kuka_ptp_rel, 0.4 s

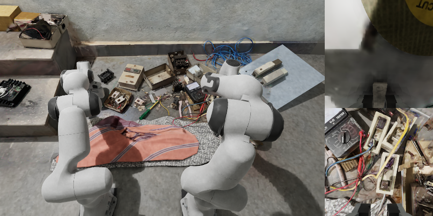R joints -21 11 8 -124 -2 135 43, 542 -387 208, 0 0 -100, -18 -98 0, 17. L joints 10 62 6 -67 -1 99 57, 616 438 15, -50 -5 -86, 6 -100 2, 13. Camera -179 -43 1141, 56 -1 -83, 2 -100 3

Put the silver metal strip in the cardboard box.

R: GRIP(18.6)
L: PTP_REL {A1 -0.41, A2 -4.36, A3 0.19, A4 -3.30, A5 -1.26, A6 -0.60, A7 -3.57}
L: GRIP(10.0)
